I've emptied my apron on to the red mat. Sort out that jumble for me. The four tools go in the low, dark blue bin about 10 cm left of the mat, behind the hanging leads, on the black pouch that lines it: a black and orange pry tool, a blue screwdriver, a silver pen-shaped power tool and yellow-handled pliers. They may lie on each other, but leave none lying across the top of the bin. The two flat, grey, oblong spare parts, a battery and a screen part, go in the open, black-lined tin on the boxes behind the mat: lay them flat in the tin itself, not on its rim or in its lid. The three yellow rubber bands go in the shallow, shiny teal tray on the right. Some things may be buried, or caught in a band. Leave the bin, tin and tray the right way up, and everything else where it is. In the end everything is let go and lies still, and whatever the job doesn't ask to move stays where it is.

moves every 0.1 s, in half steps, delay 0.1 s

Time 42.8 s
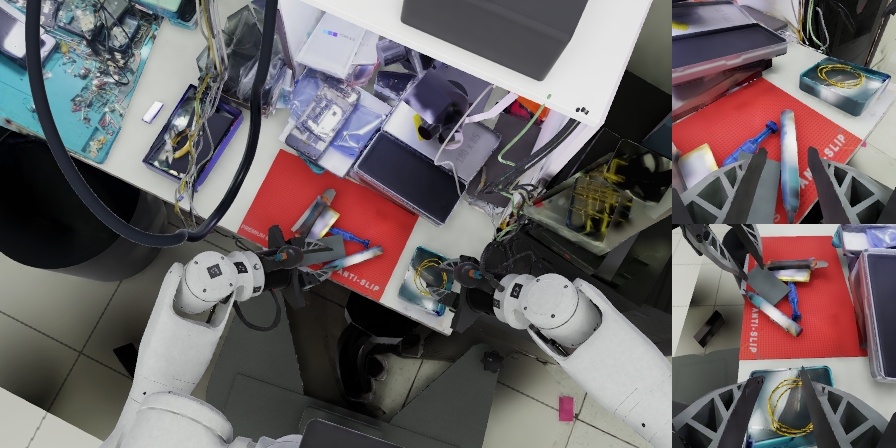C576 R537785302441574531547500588033e614703220 L498797313578556527533500406035e419762220

L505496502
L501498502
L501498502
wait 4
L506506503
L512514505
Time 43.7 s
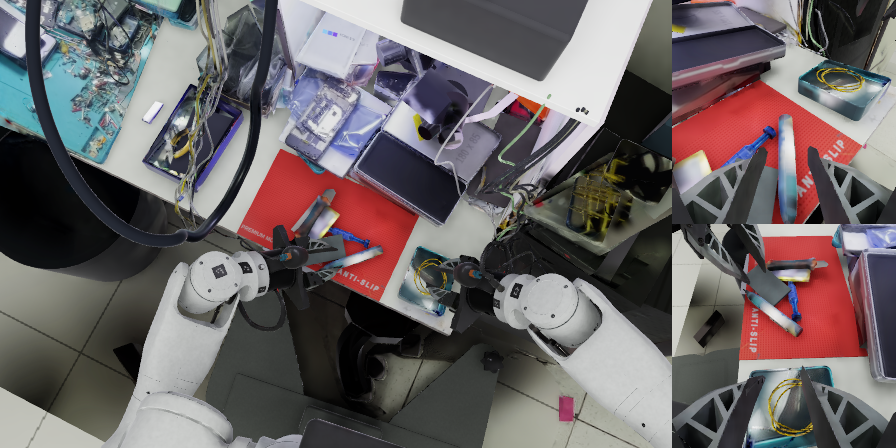C576 R537785302441574531547500588033e614703220 L499797313578556528533500406035e420763220

L524534508
L537548510
L536546508
L531538508
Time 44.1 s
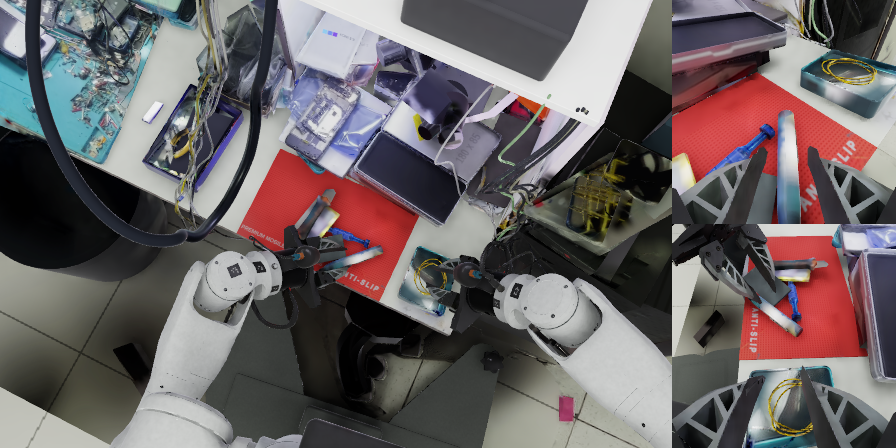C576 R537785302441574531547500588033e614703220 L504805314578556528533500406035e424765222

L522532507
L515526503
L508518503
L503512501
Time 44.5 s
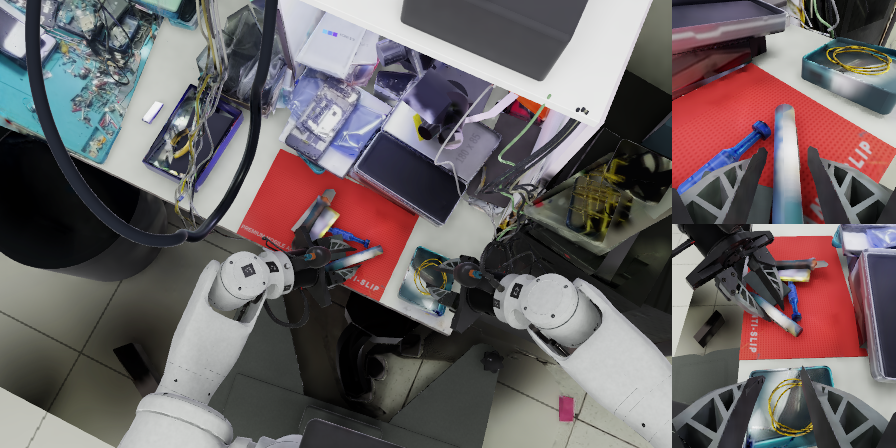C576 R537785302441574531547500588033e614703220 L508811315578556528533500406035e427766224

L501506502500502500465
L500502500500502500465
L500500500500502500481
L500500500500500500482
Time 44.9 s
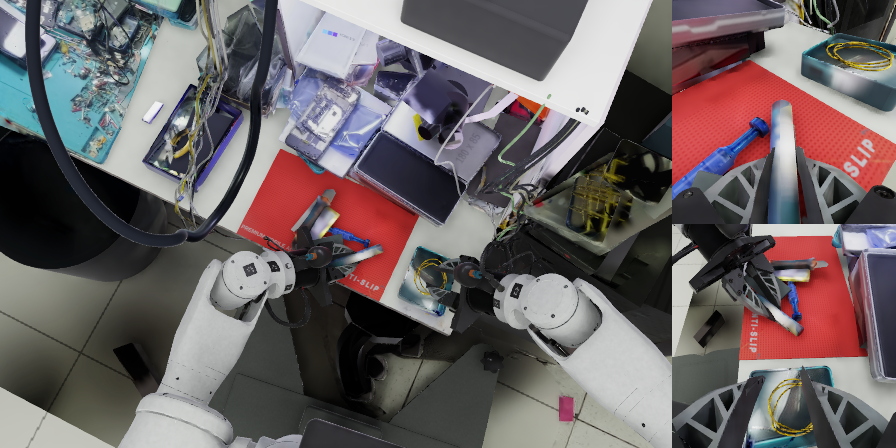C576 R537785302441574531547500588033e614703220 L508812315578556527533500405019e427766225

L500500500502500499482
L500500500500500500482
L499492498
L500482500
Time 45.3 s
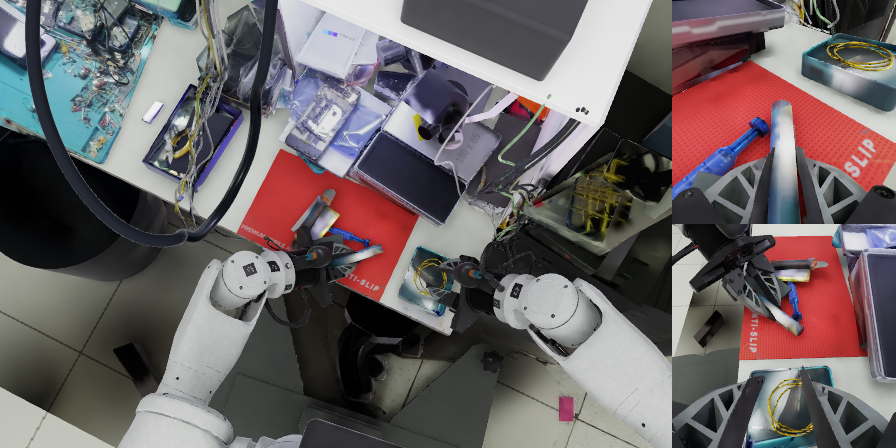C576 R537785302441574531547500588033e614703220 L508812316578556527533500405019e427766225

L499464498
L498450496
L495442491
L493440486
